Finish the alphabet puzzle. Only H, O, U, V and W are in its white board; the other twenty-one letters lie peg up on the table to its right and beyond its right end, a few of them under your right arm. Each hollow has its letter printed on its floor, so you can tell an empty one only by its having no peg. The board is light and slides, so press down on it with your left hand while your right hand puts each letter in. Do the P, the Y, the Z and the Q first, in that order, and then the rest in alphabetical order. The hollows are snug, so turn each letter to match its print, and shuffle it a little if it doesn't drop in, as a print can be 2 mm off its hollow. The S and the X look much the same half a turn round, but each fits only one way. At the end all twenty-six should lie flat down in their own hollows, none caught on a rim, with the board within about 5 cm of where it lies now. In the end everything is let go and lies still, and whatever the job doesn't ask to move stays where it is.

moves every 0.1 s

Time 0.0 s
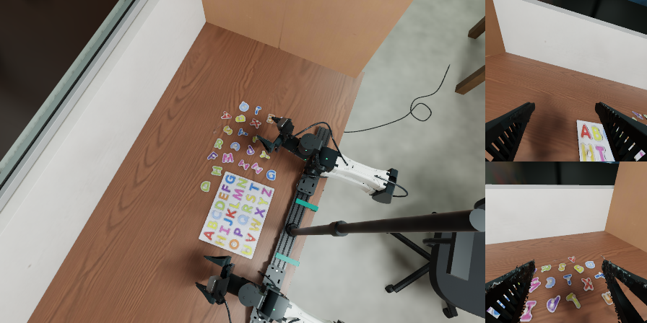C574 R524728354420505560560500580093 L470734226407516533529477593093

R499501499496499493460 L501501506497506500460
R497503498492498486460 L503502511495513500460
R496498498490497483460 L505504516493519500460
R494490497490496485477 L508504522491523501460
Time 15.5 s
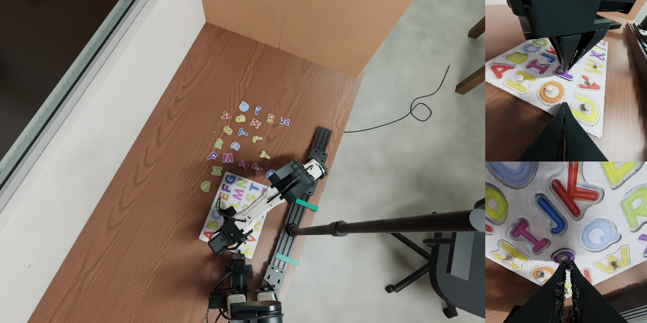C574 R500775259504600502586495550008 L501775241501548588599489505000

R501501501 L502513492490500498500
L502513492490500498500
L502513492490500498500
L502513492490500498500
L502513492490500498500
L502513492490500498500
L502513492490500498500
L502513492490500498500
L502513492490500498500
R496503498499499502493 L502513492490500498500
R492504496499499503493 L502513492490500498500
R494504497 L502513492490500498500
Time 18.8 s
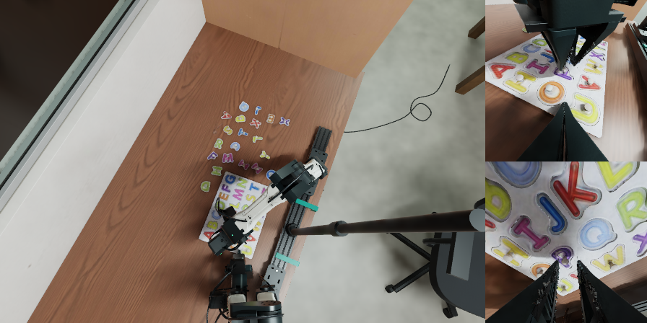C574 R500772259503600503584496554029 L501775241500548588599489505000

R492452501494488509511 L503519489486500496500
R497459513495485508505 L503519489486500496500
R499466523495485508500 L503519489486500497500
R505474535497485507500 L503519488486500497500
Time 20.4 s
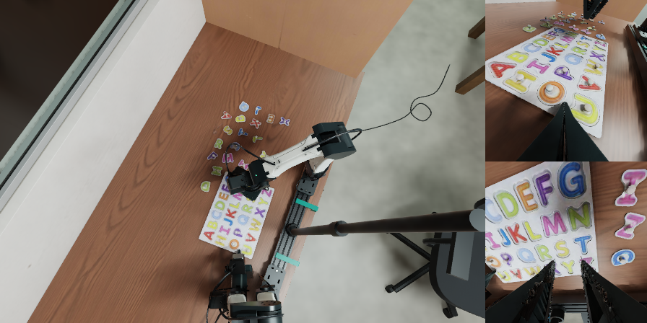C574 R513763300491600498553507585037 L501775241500548588599488506000

R508500542503487508500 L503519488486500497500
R508500541504487507500 L503519488486500498500
R508502541505487507500 L503519489486501498500
R508505541505486507500 L503519489486501497500
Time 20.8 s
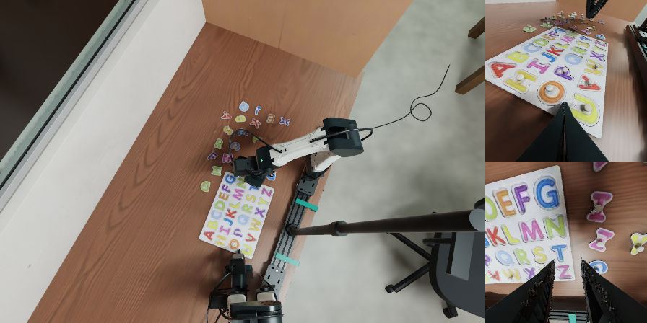C574 R516765313487599499545506589037 L501775241500548588599488506000

R510507542506487506500 L503519488486501497500
R511506543506486505500 L503519488486500498500
R511504544507486505500 L502519488486501498500
R511502543507485505500 L503519489486501498500
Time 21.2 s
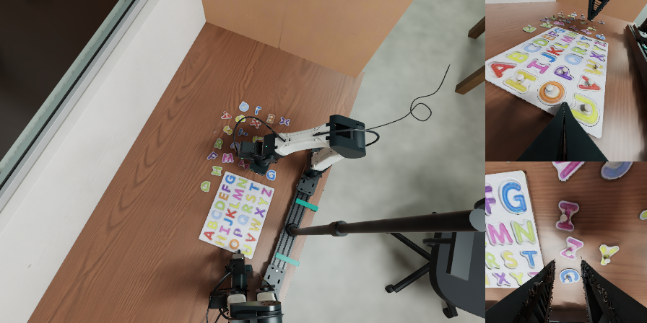C574 R520768327485599502537503593037 L501775241500548588599488506000

R513504539506484502500 L503519489486501498500
R514506534506484499500 L503519488486501498500
R513506528505485498500 L503519488486500498500
R513510520503486497500 L503519488486501498500
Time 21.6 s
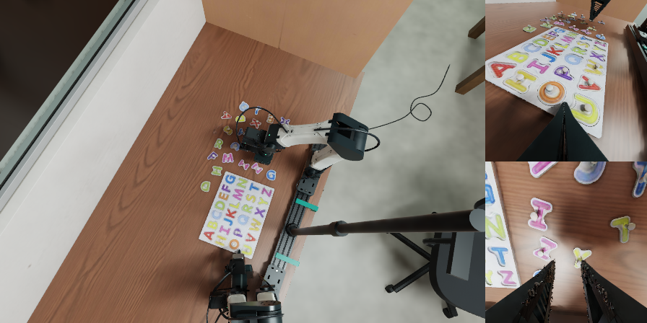C574 R524769337487599505525499597037 L501775241500548588599488506000

R512513514501487495500 L503519489486501497500
R511514509500488495500 L503519489486501498500
R509511507500491497500 L503519488486501498500
R506508505500494498500 L503519488486500498500
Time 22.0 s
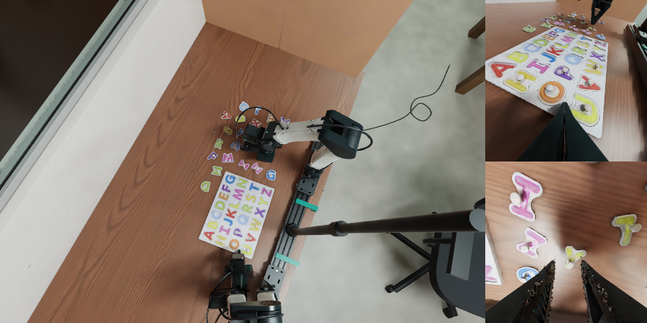C574 R527773340494600503515498599037 L501775241500548588599488506000

R506508503499497498500 L503519488486501498500
R506508501499498498500 L503519489486501497500
R506508501499500498500 L503519489486501498500
R506508501499500498500 L503519488486501498500
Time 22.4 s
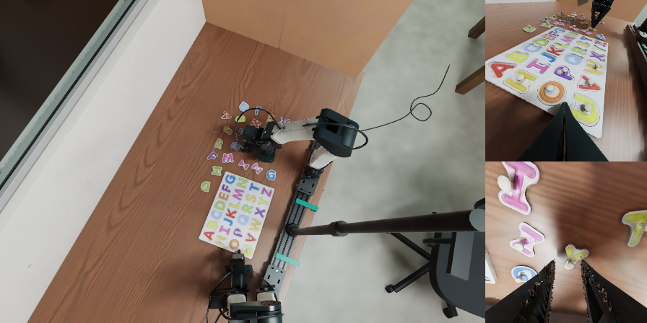C574 R528776339498600501512499599037 L501775241500548588599488506000

R504506502 L503519488486500498500
R503503502 L503519488486501498500
R501501503 L503519489486501497500
R501500503 L503519489486501498500
R501500503 L503519488486501498500
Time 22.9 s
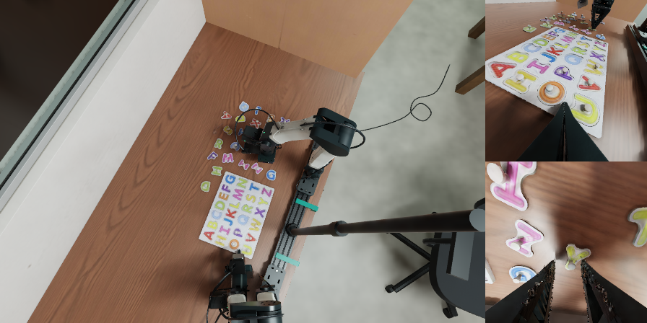C574 R529776339500600500512500599037 L501775241500548588599488506000

R501500503 L503519488486500498500
R501500502 L503519488486501498500
L503519489486501497500
R499498501 L503519489486501498500
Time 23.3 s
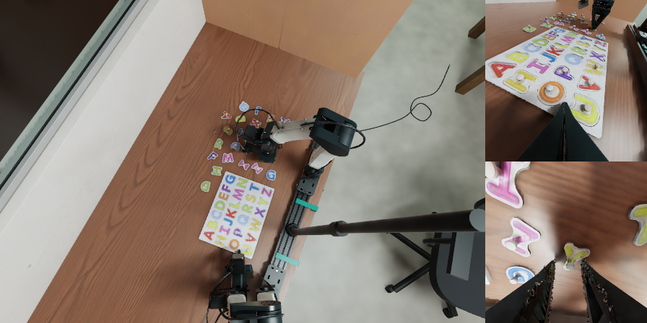C574 R530777340500600500512500599037 L501775241500548588599488506000

R498498501 L503519488486501498500
L503519488486500498500
L503519488486501498500
L503519489486501497500
L503519489486501498500
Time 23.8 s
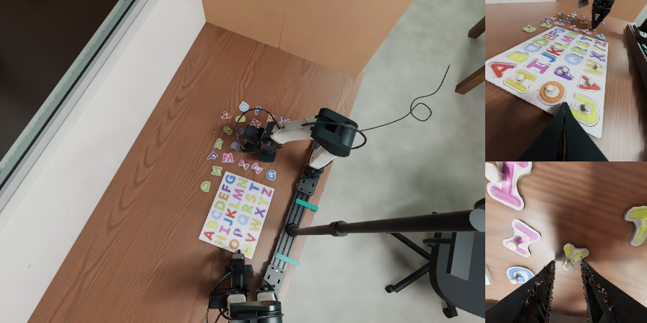C574 R529777340499600501512499599037 L501775241500548588599488506000

R500500500500500500463 L503519488486501498500
R501501500500500500463 L503519488486500498500
R500500500500500500487 L503519489486501498500
R500500500500500500493 L503519489486501497500
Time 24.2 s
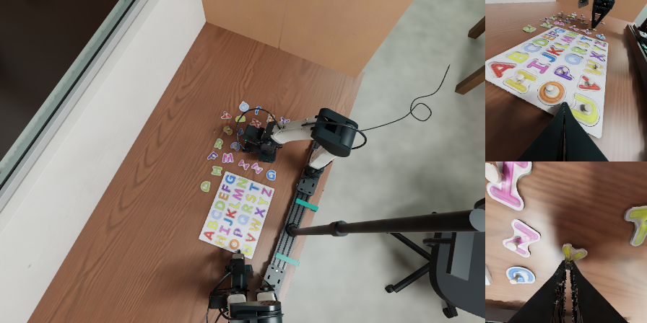C574 R529777340499600501512499599008 L501775241500548588599488506000

R493488502503499506493 L503519488486501498500
R486476505505498512493 L503519488486500498500
R482469502506497515493 L503519488486501498500
R484471496506496514493 L503519489486501497500
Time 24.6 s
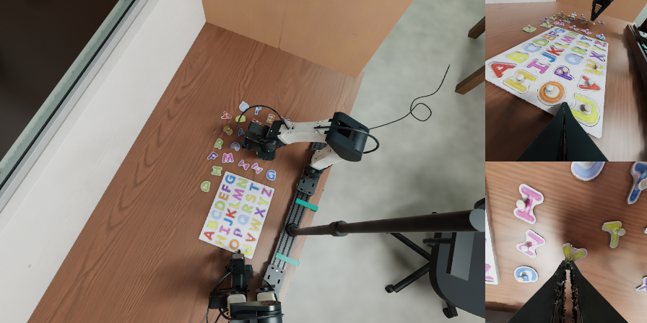C574 R525769341484599507511495599008 L501775241500548588599488506000

R489478482503496509493 L503519489486501498500
R492484469500495505493 L503519488486501498500
R497493460497497501493 L503519488486500498500
R499497457496500500493 L503519488486501498500
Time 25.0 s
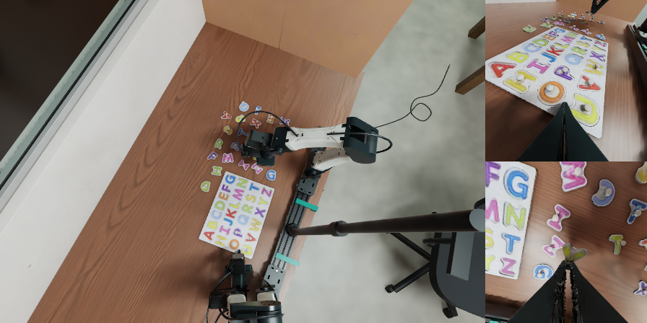C574 R521764332476597505502495600008 L501775241500548588599488506000

R501499463496502499493 L503519489486501497500
R503501463496503497493 L503519489486501498500
R503502461496503496493 L503519488486501498500
R502501464496503497493 L503519488486500498500
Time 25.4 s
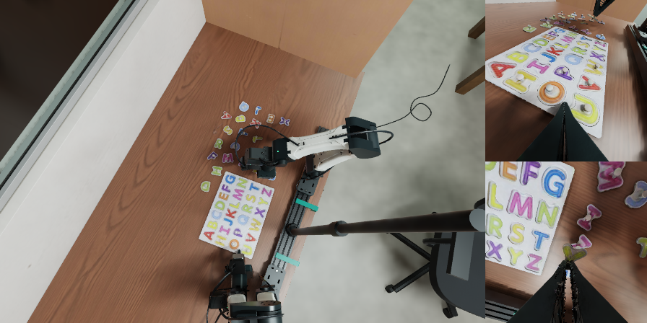C574 R521763318476597500498499600008 L501775241500548588599488506000

R502502464496504496493 L503519489486501498500
R501502461497503495493 L503519489486501497500
R500501464497503496493 L503519488486501498500
R497500464498503496493 L503519488486500498500
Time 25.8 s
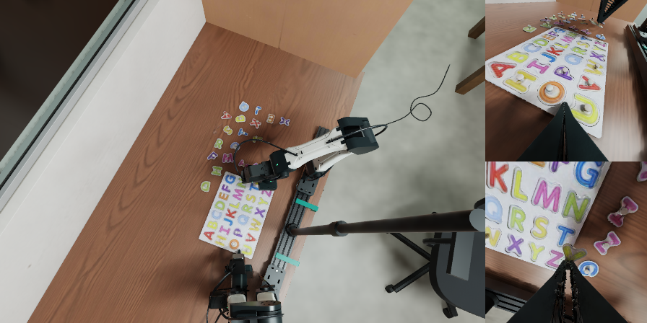C574 R523765306481598496495503600008 L501775241500548588599488506000

R497501462498503496493 L502519488486501498500
R497502465498503496493 L503519489486501497500
R498504469500503495493 L503519489486501498500
R497505472501503495493 L503519488486501498500
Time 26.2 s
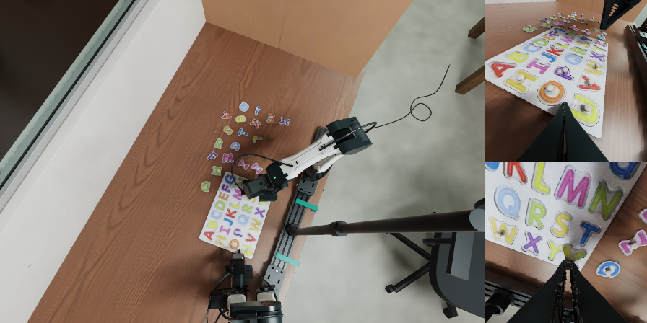C574 R524767296487599495494504600008 L501775241500548588599488506000

R498505475501502494493 L503519488486500498500
R498505480501503495493 L503519488486501498500
R499505485502502495493 L503519489486501497500
R501506489502502495493 L503519489486501498500
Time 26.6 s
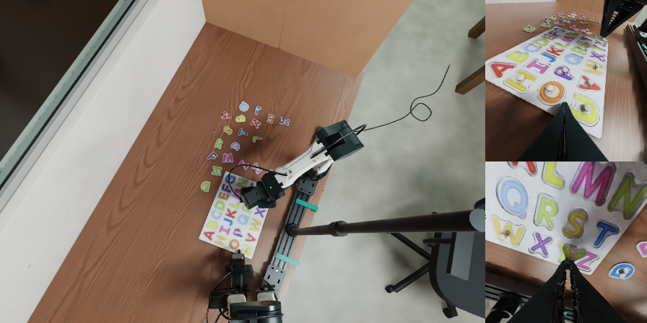C574 R524769291492600497494502600008 L501775241500548588599488506000

R501507491502501495493 L503519488486501498500
R501507492502501495493 L503519488486500498500
R502506492502500495493 L503519488486501498500
R502506492502500495493 L503519489486501497500
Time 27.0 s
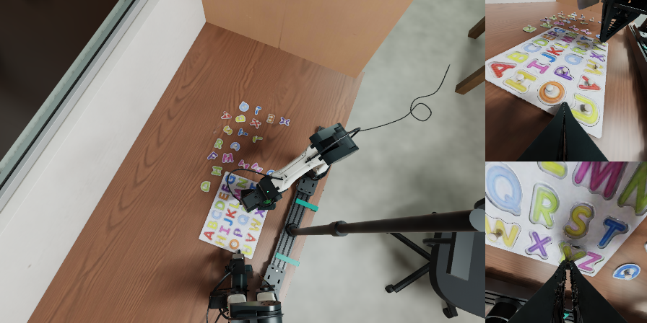C574 R526772291496600499494500600008 L501775241500548588599488506000

R501504492502500496493 L503519489486501498500
R500502493 L503519488486501498500
R499500494 L503519488486500498500
R498499494 L503519488486501498500
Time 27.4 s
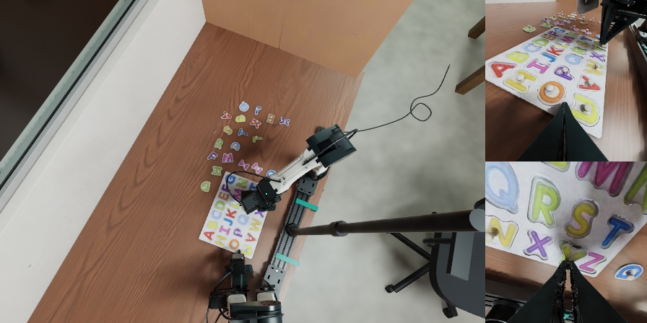C574 R526773290498600501493499600008 L501775241500548588599488506000

R499499494 L503519489486501497500
R499500496 L503519489486501498500
R500500498 L503519489486501498500
L503519488486500498500
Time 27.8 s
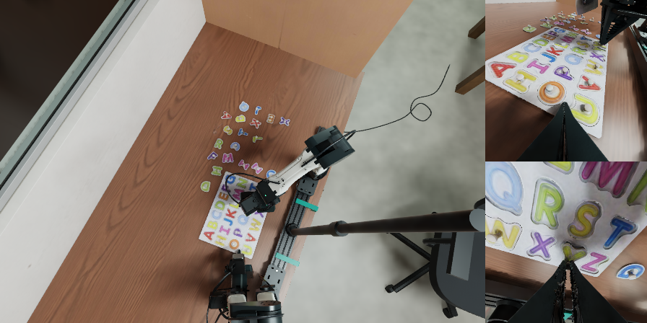C574 R526773289499600501494499600008 L501775241500548588599488506000

L503519488486500498500
L503519488486501498500
L504519489486501498500
L503519489486501498500
R501501499 L503519489486501497500
R502502498499500499493 L503519488486500498500
R503504499500500498493 L502519488486500498500
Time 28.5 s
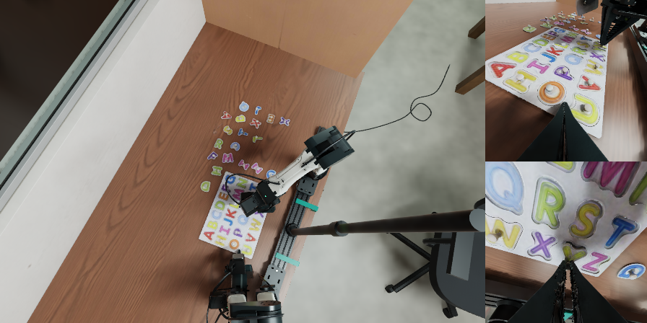C574 R526773289500600501494499600008 L501775241500548588599488506000

R503506501500500497493 L503519488486501498500
R503507502501500497493 L503519489486501498500
R504507502501500497493 L503519489486501498500
R503506502 L503519488486501497500
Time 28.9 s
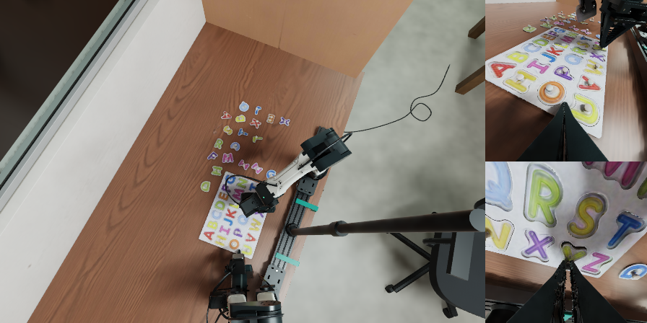C574 R527775289503600503494497600008 L501775241500548588599488506000

R501502501 L503519488486500498500
R500500501 L502519488486501498500
L503519489486501498500
L503519489486501498500
L503519488486501498500
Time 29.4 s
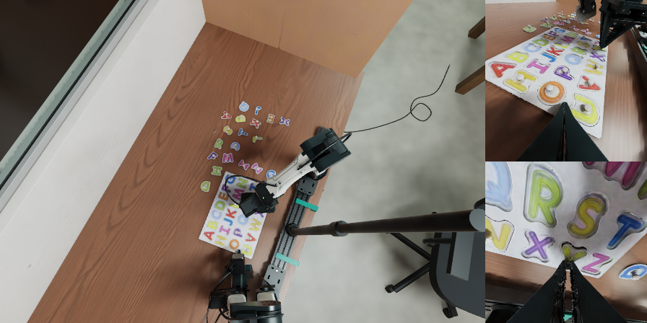C574 R527775289503600503494497600008 L501775241500548588599488506000

L503519488486500498500
L503519488486501498500
L503519489486501498500
L503519489486501498500
L503519489486501497500
R498500501501500502493 L503519488486500498500
R496500501 L503519488486500498500
R493500500500500504493 L503519488486501498500
R491501498499500504493 L503519489486501498500
R491501498500500504493 L503519489486501498500
R491502498500500504493 L503519488486501498500
R495503499500500502493 L503519488486500498500
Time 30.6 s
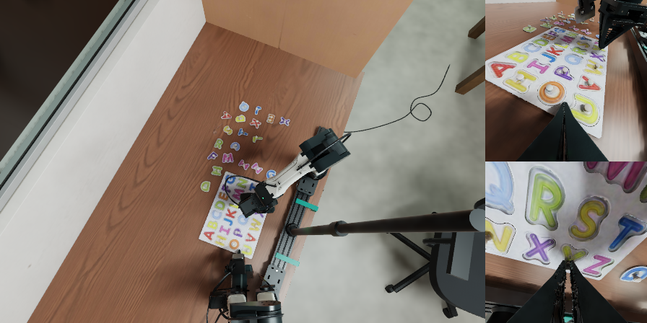C574 R526776289502600503494497600008 L501775241500548588599488506000

R498503500501500501493 L503519488486501498500
R500504500501500500493 L503519489486501498500
R501502501500500499493 L503519489486501498500
R503500501 L503519489486501497500
R503500501 L503519488486500498500
L502519488486500498500
L503519488486501498500
L503519489486501498500
L503519489486501498500
L503519489486501498500
L503519488486500498500
L503519488486500498500
L503519488486501498500
L504519489486501498500
L503519489486501498500
L503519489486501498500
L503519488486500498500
L503519488486500498500
L503519488486501498500
L503519489486501498500
L503519489486501498500
R500500500500500500520 L503519489486501498500
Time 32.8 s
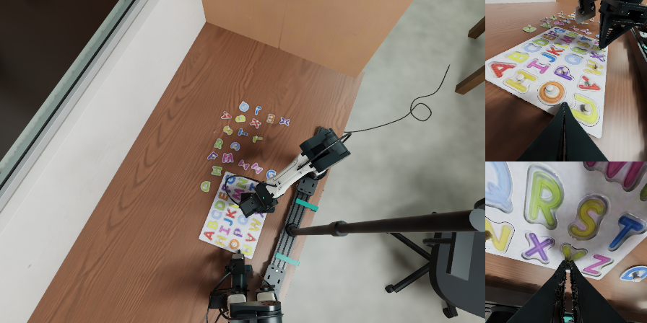C574 R527776289503600503494497600010 L501775241500548588599488506000

R499499499500500501520 L503519488486500498500
R493485496496502507514 L503519488486500498500
R485471492491504514500 L503519488486501498500
R483464496491506514511 L503519489486501498500
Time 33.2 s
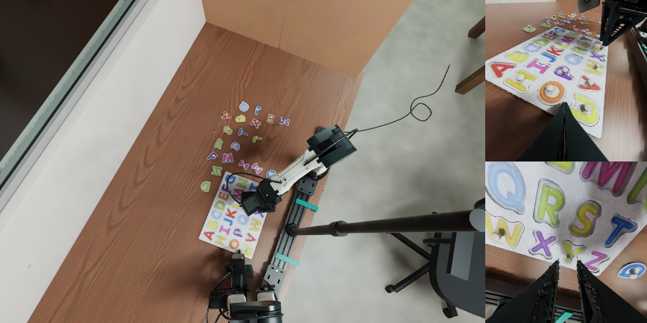C574 R525771288495600498495501600029 L501775241500548588599488506000

R486467501493507510511 L503519489486501498500
R488478516497508506505 L503519488486501498500
R486483526499508505500 L503519488486500498500
R485493533500507505500 L503519489486501498500
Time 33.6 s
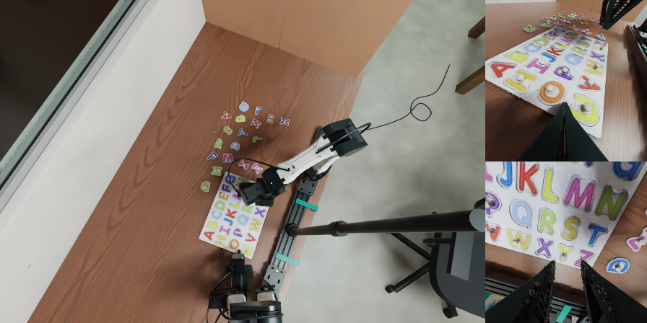C574 R522764294487599495505505600037 L501775241500548588599488506000

R487504537501504504500 L503519489486501498500
R489511539502501503500 L503519488486501498500
R491507526502498503500 L503519488486500498500
R491504526502498502500 L503519488486501498500
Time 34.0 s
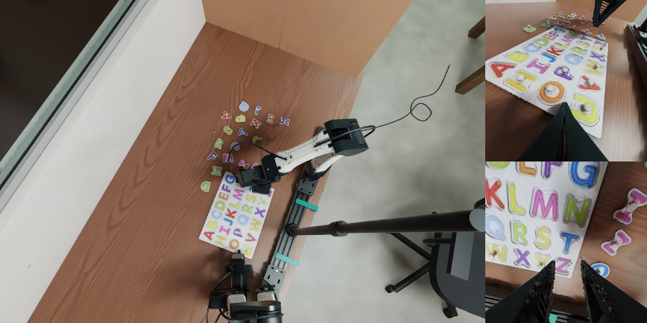C574 R520767306486599498512504599037 L501775241500548588599488506000

R489503532502499502500 L503519489486501498500
R488504538502500502500 L503519489486501498500
R491507537502500500500 L503519489486501498500
R495510532502499498500 L503519488486500498500
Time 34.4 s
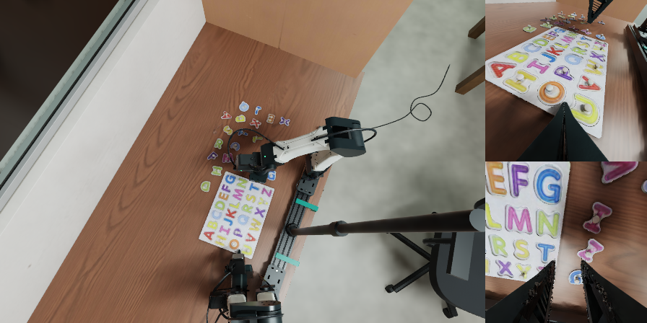C574 R517768318485599501517502598037 L501775241500548588599488506000

R497511527502499496500 L503519488486500498500
R499512519501499495500 L503519488486501498500
R499513513500499495500 L503519489486501498500
R498511510500500496500 L503519489486501498500
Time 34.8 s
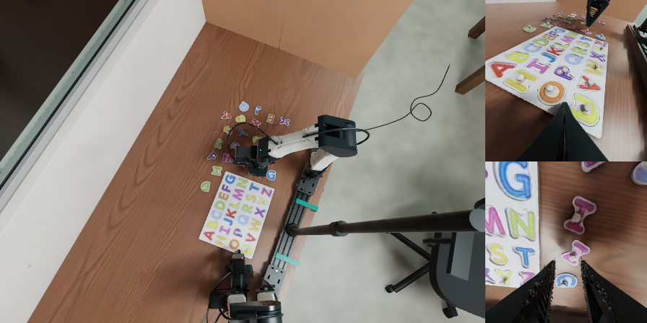C574 R519772324492600502519500598037 L501775241500548588599488506000

R496508507 L503519488486501498500
R496507504499499498500 L503519488486500498500
R497508503499499498500 L503519489486501498500
R498509502499499497500 L503519489486501498500
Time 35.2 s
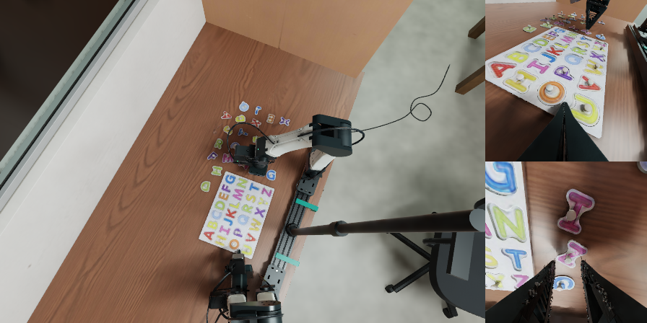C574 R520774325495600501520500598037 L501775241500548588599488506000

R498508501499499497500 L503519488486501498500
R499508500499499497500 L503519488486500498500
R497505500 L503519488486501498500
R495503501 L503519489486501498500
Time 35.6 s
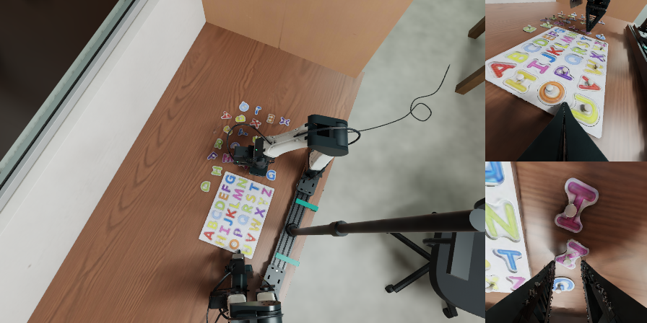C574 R521776325498600501520499598037 L501775241500548588599488506000

R495502501 L503519489486501498500
R495502501 L503519489486501498500
R494502501 L503519488486500498500
R495502501 L503519488486500498500
R494500500 L503519488486501498500
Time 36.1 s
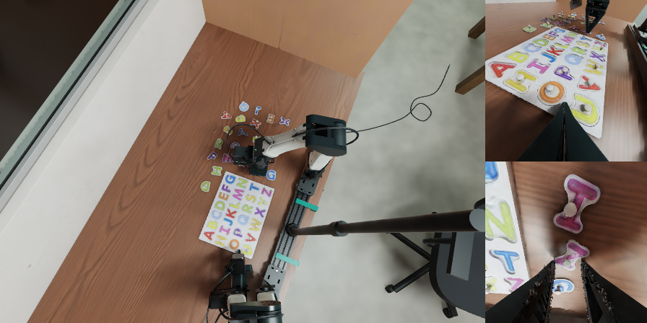C574 R521777325500600501520499598037 L501775241500548588599488506000

R494499500 L503519489486501498500
R494498500 L503519489486501498500
R495498500 L503519488486501497500
R496498500 L503519488486500498500
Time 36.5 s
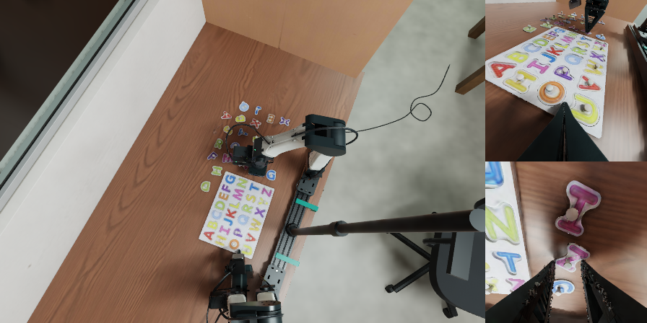C574 R520777325499600500519500598037 L501775241500548588599488506000

R498499500 L502519488486501498500
L503519489486501498500
L503519489486501498500
L503519489486501498500
R500500500500500500464 L503519488486501498500
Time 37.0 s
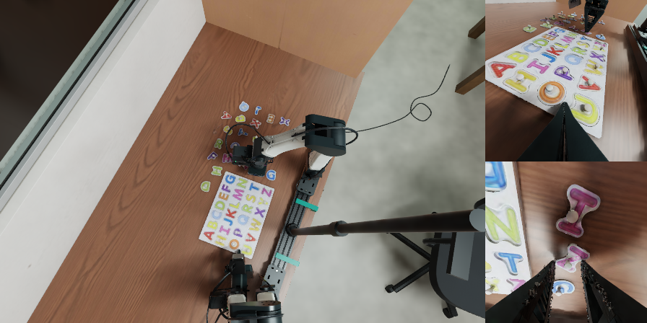C574 R520777325498600500519500598025 L501775241500548588599488506000

R500501500500500499464 L503519488486500498500
R500500500500500500487 L503519488486501498500
R500500500500500500493 L503519489486501498500
R494486501501498507493 L503519489486501498500
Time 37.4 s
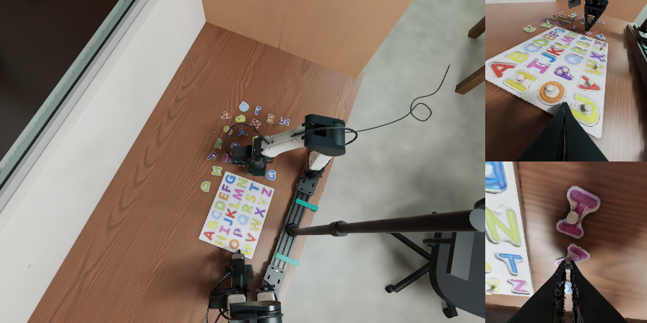C574 R519777325498600500519500598008 L501775241500548588599488506000

R486473501502496513493 L503519488486501498500
R485466497502492516493 L503519488486501498500
R489467493503489515493 L503519489486501498500
R499476482502487509493 L503519489486501498500
